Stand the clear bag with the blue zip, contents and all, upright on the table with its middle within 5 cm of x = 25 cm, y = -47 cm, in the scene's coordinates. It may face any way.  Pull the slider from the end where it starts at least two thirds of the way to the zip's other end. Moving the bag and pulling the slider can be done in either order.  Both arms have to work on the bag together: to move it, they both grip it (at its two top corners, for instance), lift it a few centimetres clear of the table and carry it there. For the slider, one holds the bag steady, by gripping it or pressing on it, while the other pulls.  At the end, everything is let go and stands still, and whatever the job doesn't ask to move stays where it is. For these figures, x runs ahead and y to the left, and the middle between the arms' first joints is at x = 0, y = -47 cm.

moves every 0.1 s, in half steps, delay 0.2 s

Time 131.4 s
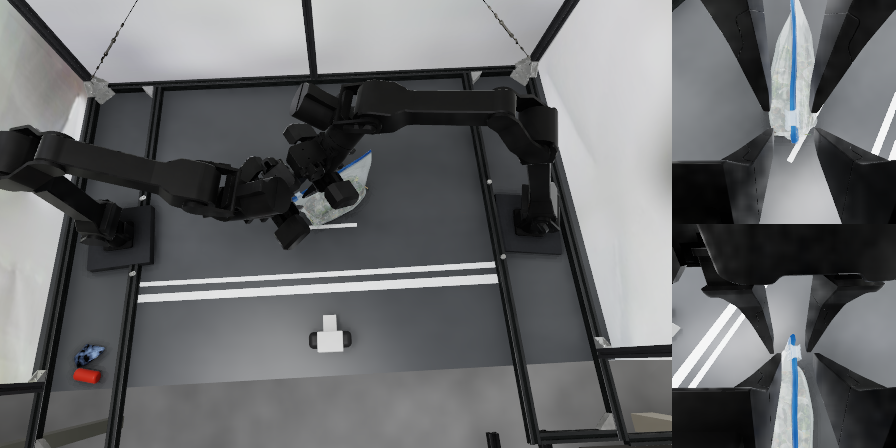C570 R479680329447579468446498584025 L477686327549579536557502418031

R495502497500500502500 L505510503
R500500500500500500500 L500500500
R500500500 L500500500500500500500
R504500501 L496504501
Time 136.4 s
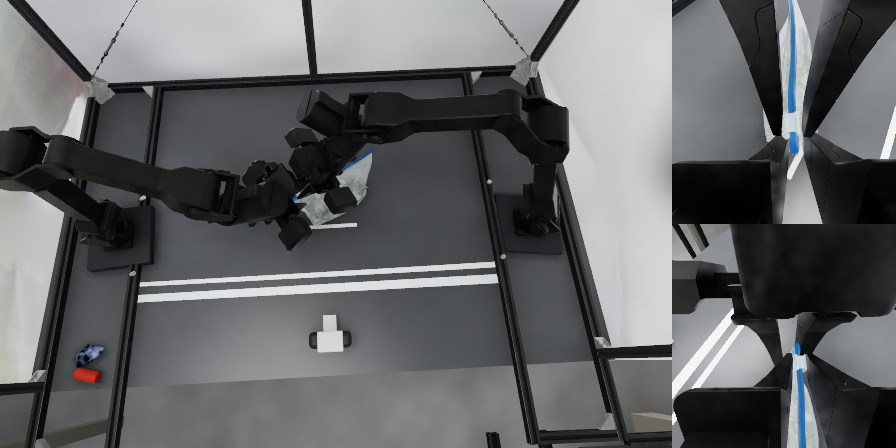C570 R477681328440572467449496586009 L479690328556573538556499417008

R515500514
R522502518503502497500
R524500518503500497500
R524502520505500497500
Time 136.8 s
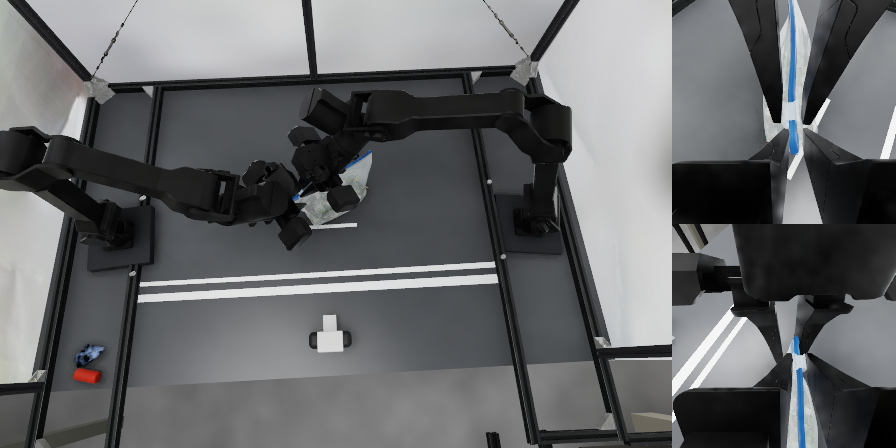C570 R480681330441574468449497586010 L479690328556573538556499417008

R519500515
R519502515503500497500
R521500515503500495500
R524502518503500495500
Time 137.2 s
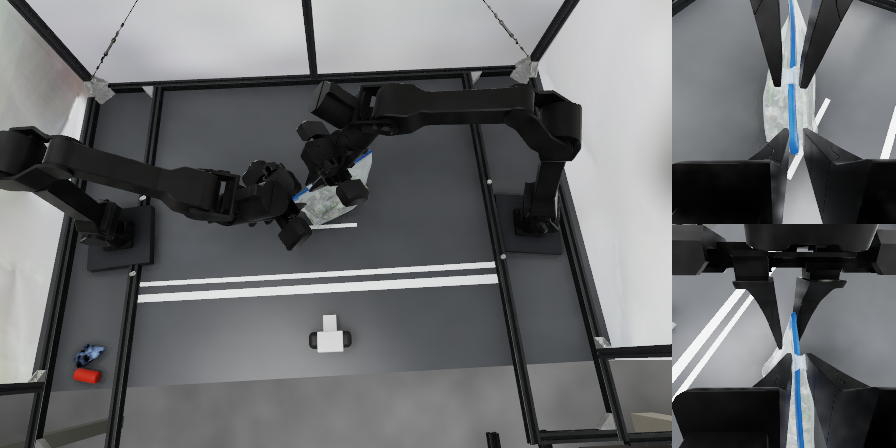C570 R484681333442575469449496586010 L479690328556573538556499417008

R519500515
R519500515503500497500
R522500518
R524500520503500497500
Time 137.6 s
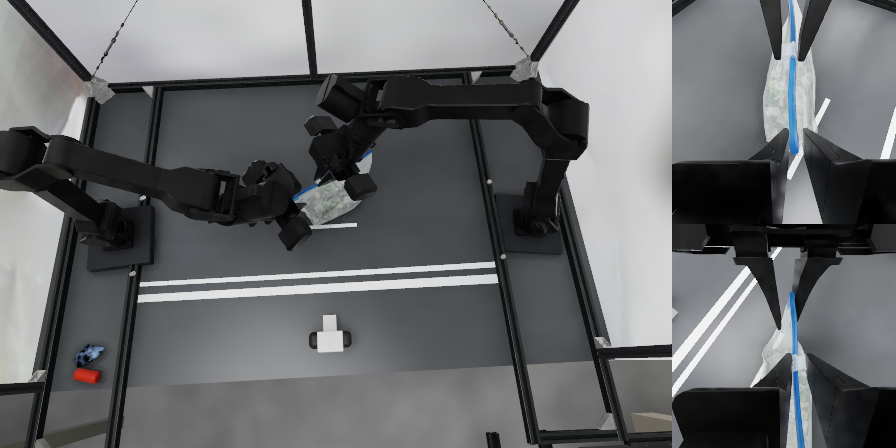C570 R489681336444577470448496586010 L479690328556573538556499417008

R519500515
R519500515505500497500
R522500518
R524500520505500497500
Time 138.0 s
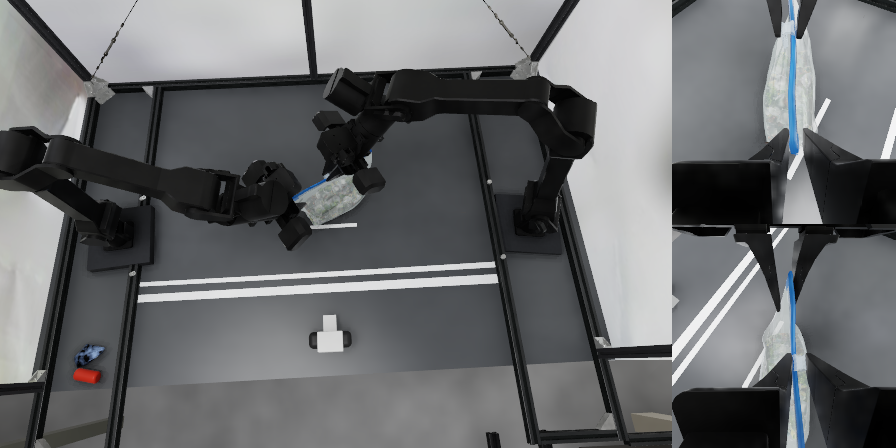C570 R492681338446579471448496585010 L479690328556573538556499417008

R519500515
R517500514503500497500
R519500515
R519500517503500497500
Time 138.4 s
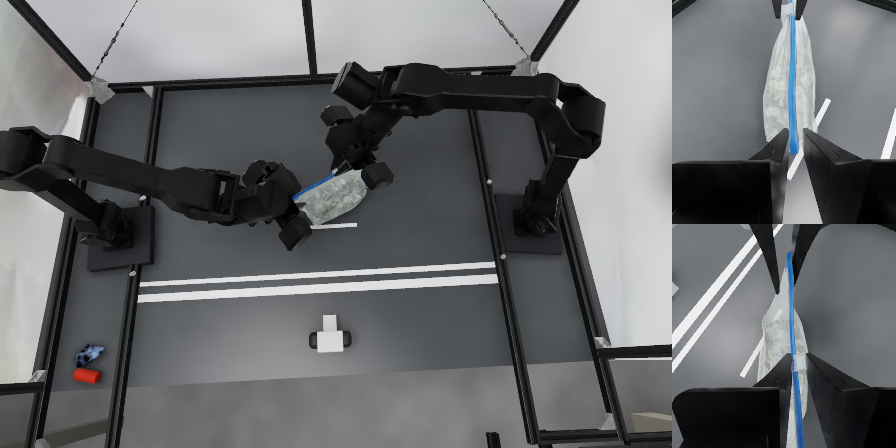C570 R497681342448581472448496585010 L479690328556573538556499417008

R517500514
R514500512503502497500
R512500509
R512500509
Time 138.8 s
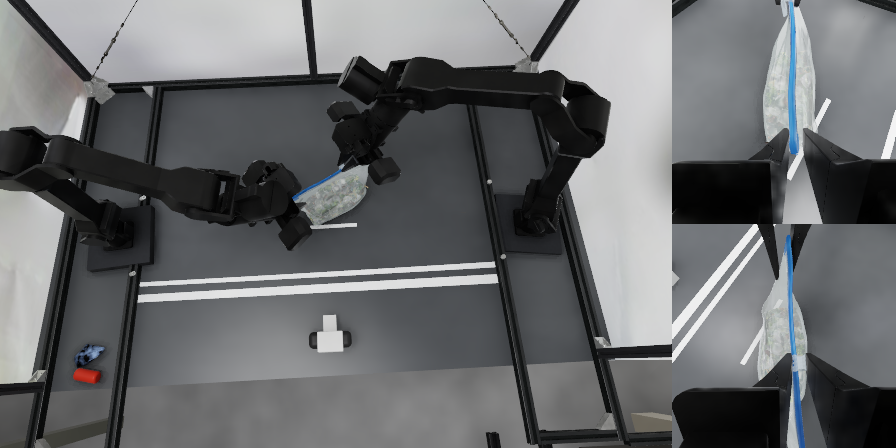C570 R500681344449582473448496585010 L479690328556573538556499417008

R512498509502500499500
R510500509
R510498509
R508500508
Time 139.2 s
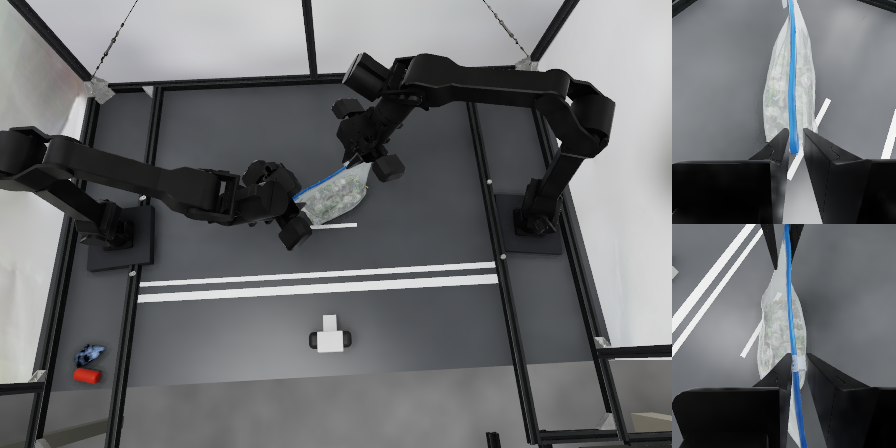C570 R503681346450583474448496585010 L479690328556573538556499417008

R508500508502500499500
R507500506
R507500506
R507500506
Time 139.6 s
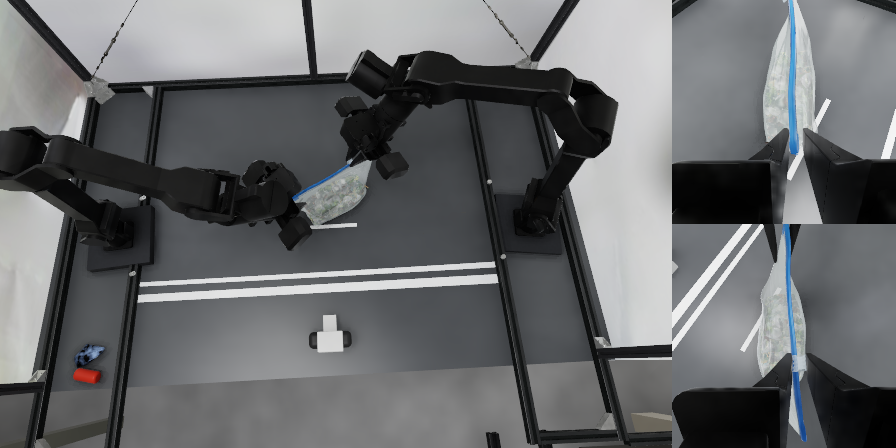C570 R504681347451583474448495585010 L479690328556573538556499417008

R509500506502500499500
R509498506
R506498508
R506500508500500498500
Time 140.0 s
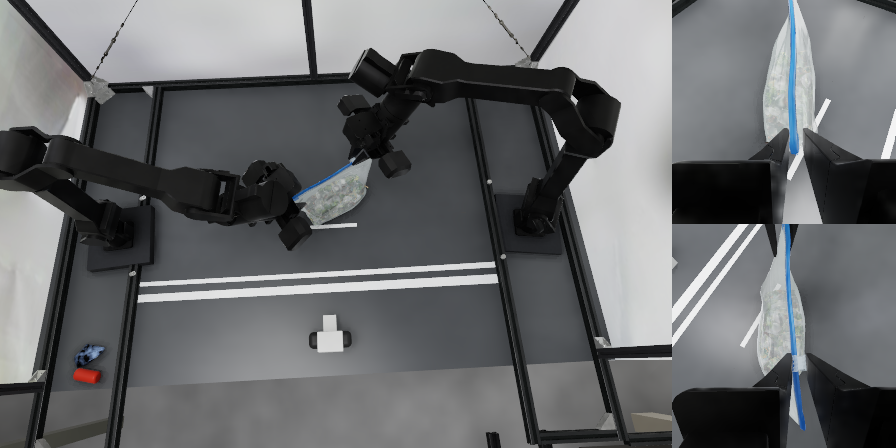C570 R506682348451584475448495585010 L479690328556573538556499417008

R508500508
R507498506
R503500503
hold
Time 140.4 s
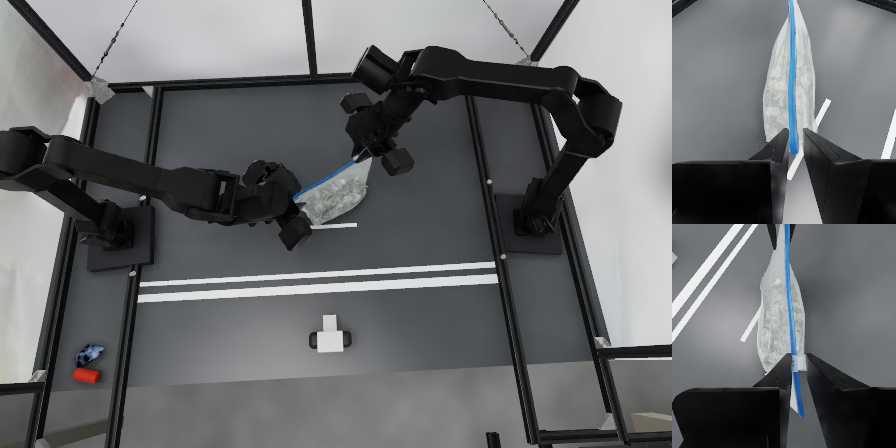C570 R507682349452584475448495585010 L479690328556573538557499418008

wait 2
R501500504502500499517
R503498505502500500517
R505504503500498498509
R506512501499498494500
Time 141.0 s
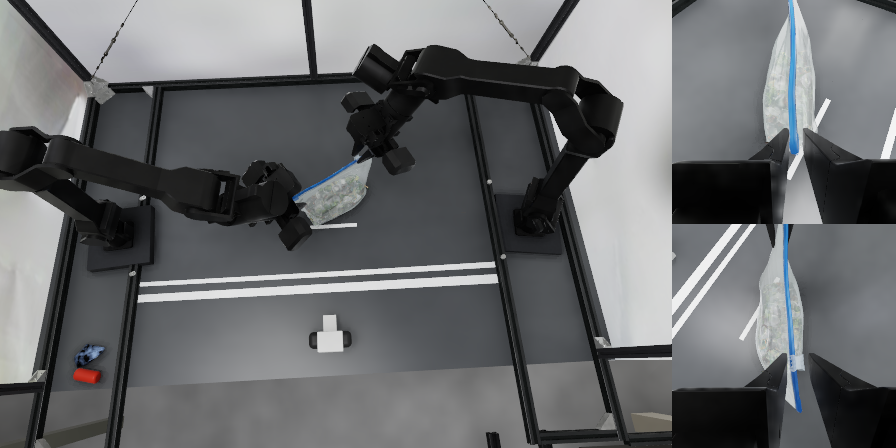C570 R507681350452585477448494585030 L479690328556573538556499417008

R506512501499498494500
R506510501
R506510501499498496500
R504508501
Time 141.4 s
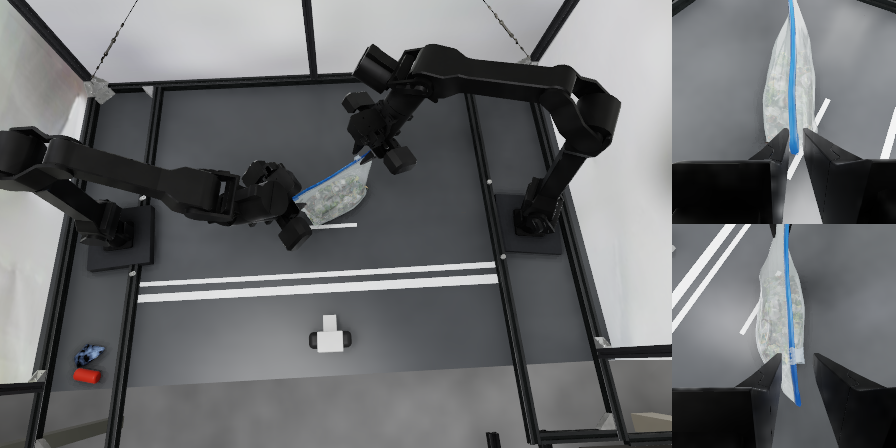C570 R508683350455586476447496585024 L479690328556573538556499417008

R502508500501498496500
R502508500
R504508501499498496500
R506510501
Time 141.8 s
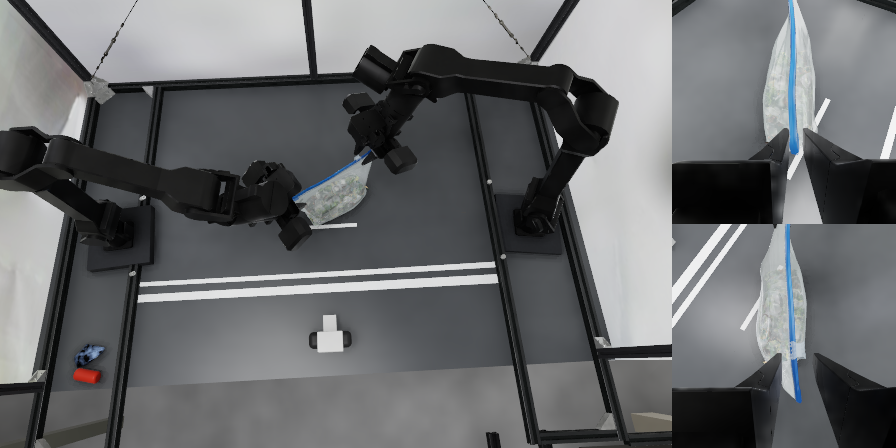C570 R509684351457587476446497584024 L479690328557573538556499417008

R506510501499498496500
R504510501499498494500
R504508501
R504510501501500496500
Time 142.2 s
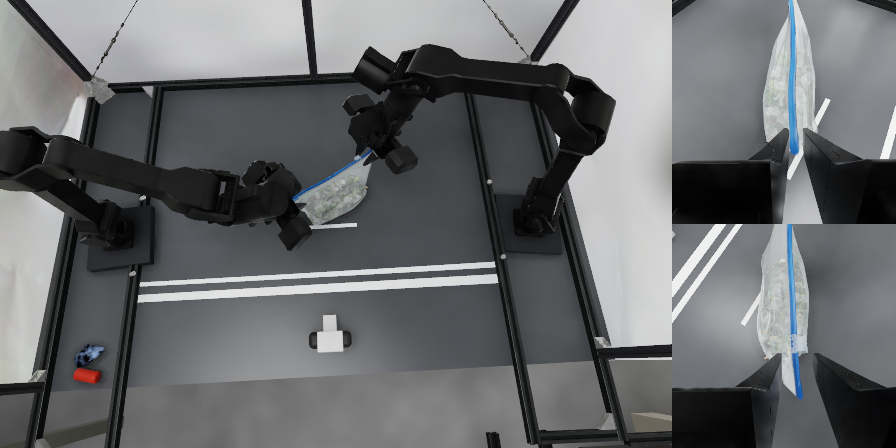C570 R510686351460588475445499584024 L479690328557573538556499417008

R504510499499500496500
hold
hold
hold
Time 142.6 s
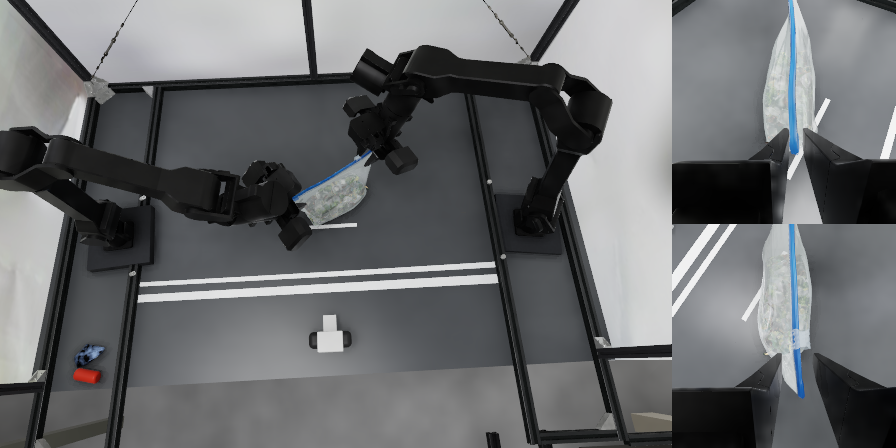C570 R511687351462589475445500583024 L479690328557573538556499417008

hold
R500500500500498500475
R500500500500500500475
R500502500500500500489
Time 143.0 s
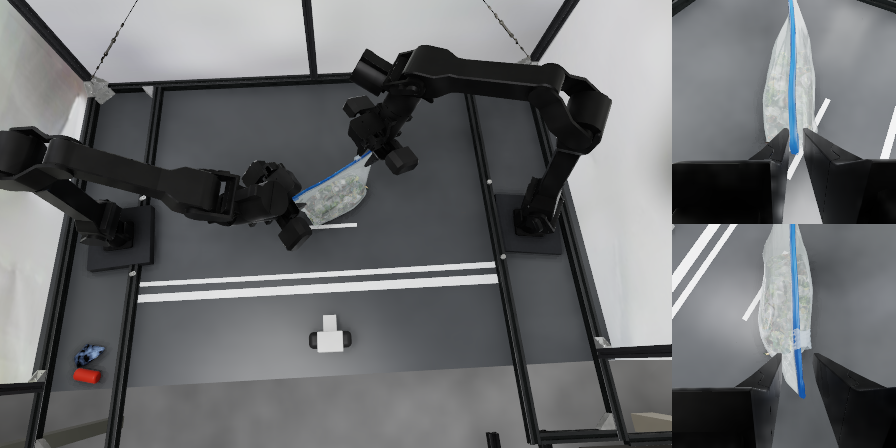C570 R511687351462589474444501583012 L479690328556573538557499418008

R500502502500500500493
R500500502500500500493
R500500502500500500494
R500488502 L500488500
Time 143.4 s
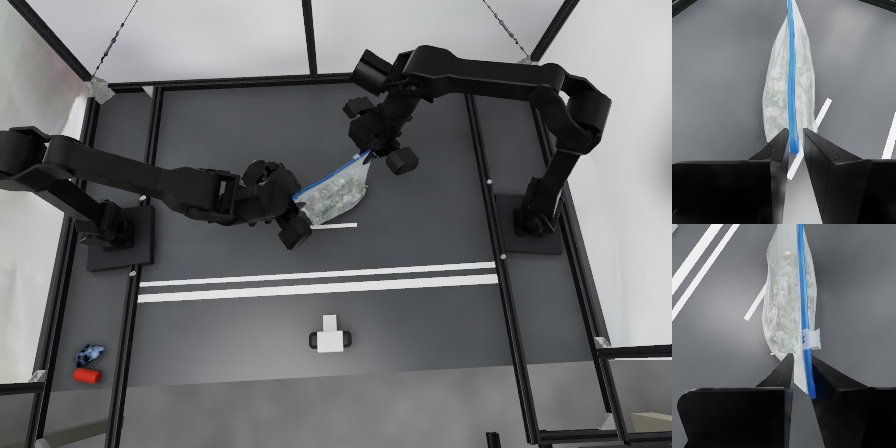C570 R511687351462589474444501583007 L479690328556573538557499418008

R500476502 L500476500
R500468502 L500470500
R500480502 L500478500
R500480500 L500478500
R500474500 L500474500
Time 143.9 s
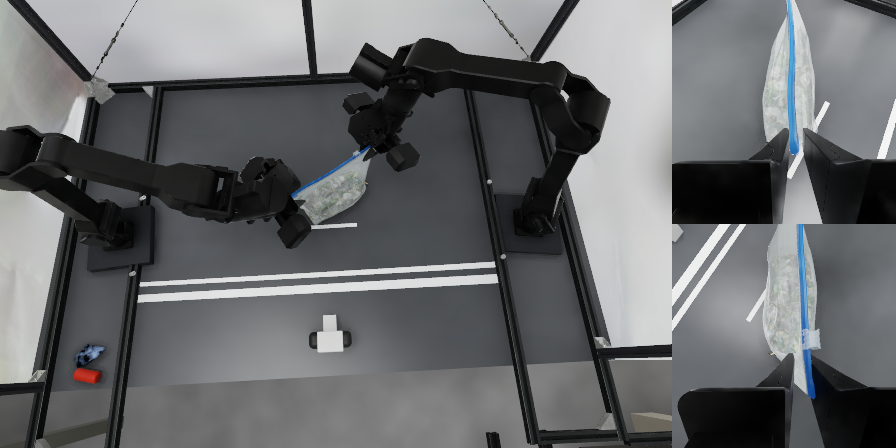C570 R511683351463589474444501583007 L479686328556574538557500418008

R500468500 L500468500
R501468502 L502468499
R500476502 L500474500
R500488502 L500486498
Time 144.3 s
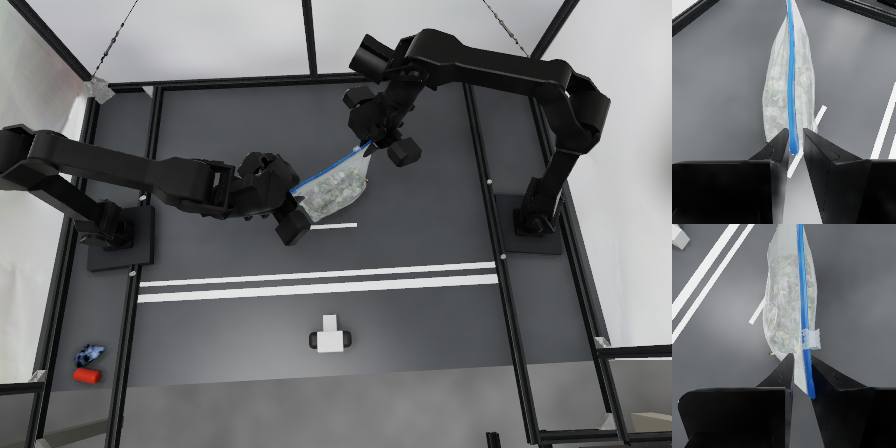C570 R511678351463589474444501583007 L479681328556574538557500418008

R499496504 L500496498
hold
hold
R498498510502504500494 L497500512500504500493
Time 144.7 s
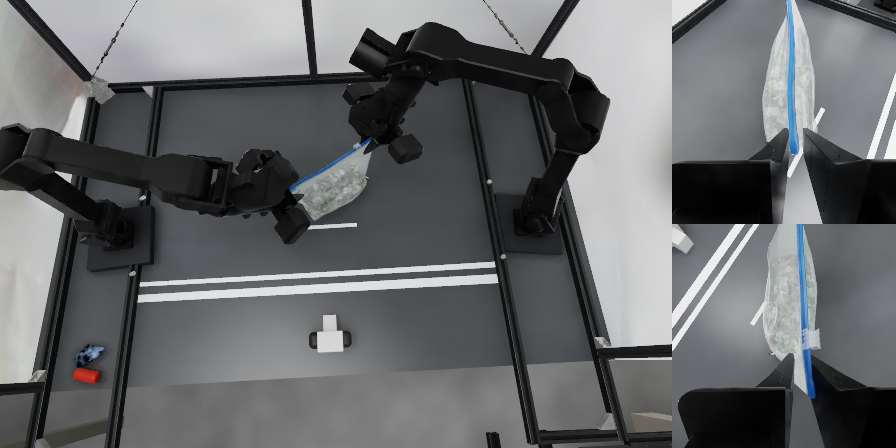C570 R511676351462589474444501583007 L479680329556574538556500417008

R497498520 L496498524
R496498524500506500494 L493498529500506500493
R497498522500506500494 L494498525500506498493
R497498522500506500494 L494500525500506498493
R497498522500506500494 L494498525500506500493
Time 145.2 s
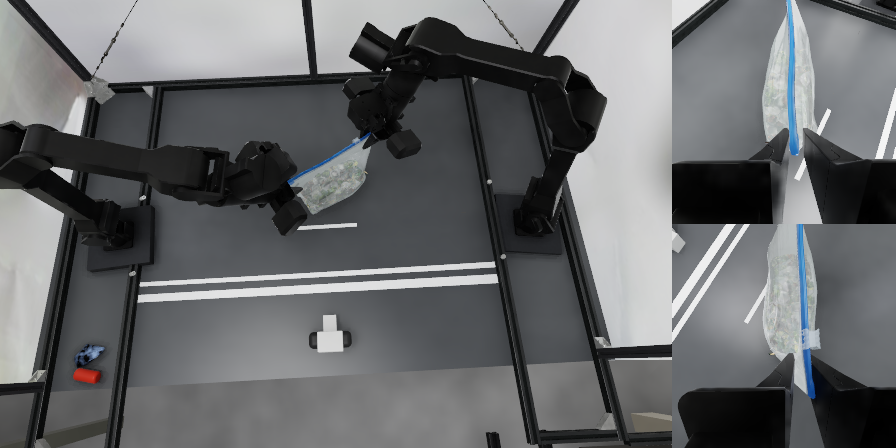C570 R510676355462589475447501585007 L478680333557574536554500416008

R496500524500506500494 L493498527500506500493
R496500524502506500494 L493498527500506500493
R498500524502506500494 L493502529500506500493
R499498522500506500494 L493498527500506500493
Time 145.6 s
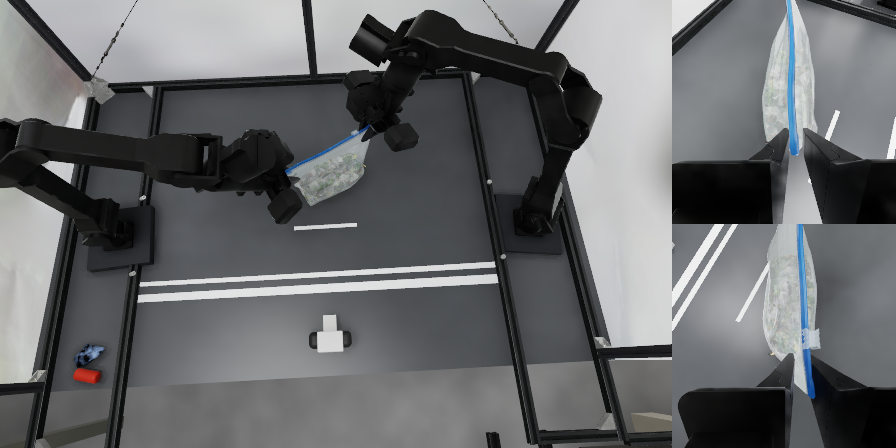C570 R510676359461589476450501587007 L476680339558574534550500414008

R498500518 L495498521
R496500517500506500494 L495498519500504500493
R495500519500506500494 L494500525500506500493
R497498522500506500494 L493500529498506500493
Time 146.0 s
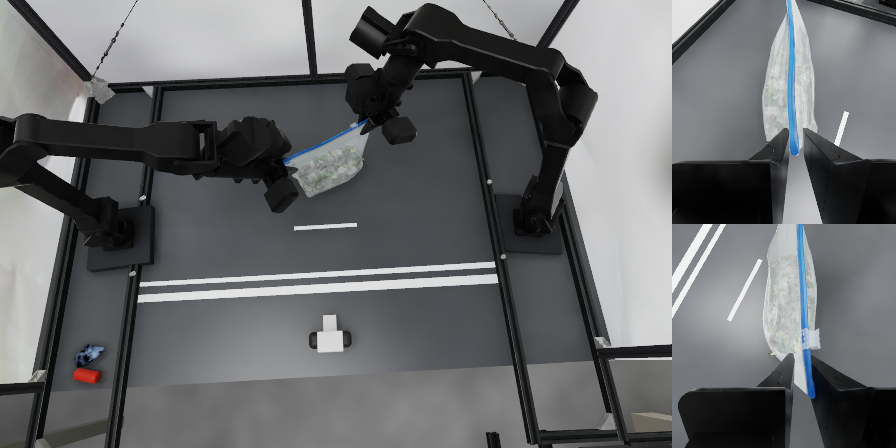C570 R509676363460589478453501588007 L475680344559574531547499412008

R498498524502506500494 L493498529500506498493
R497500522500506500494 L493500527500506498493
R496500524500506500494 L493500527500506500493
R498498518 L495500521
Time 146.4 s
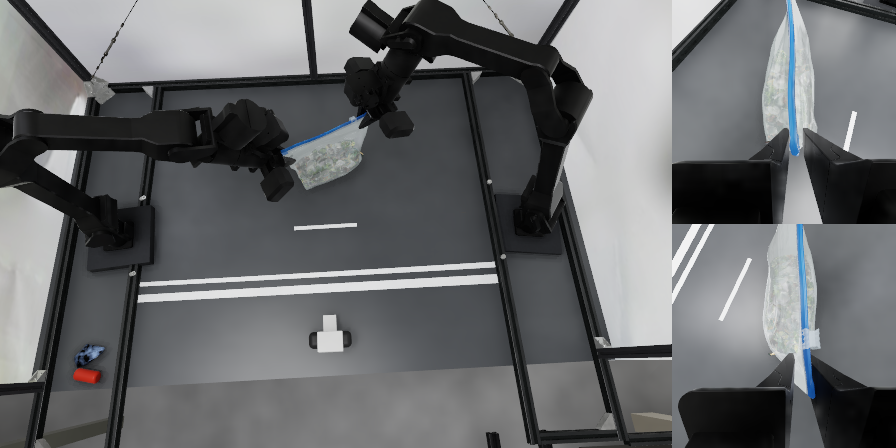C570 R509676367459589479457501590006 L474680349561574529544499410008

R498498518500506500494 L495498519500504500493
R497500520500506500494 L494498523500506500493
R496500524502506500494 L493500529500506500493
R497500522500506500494 L495500530500506500493
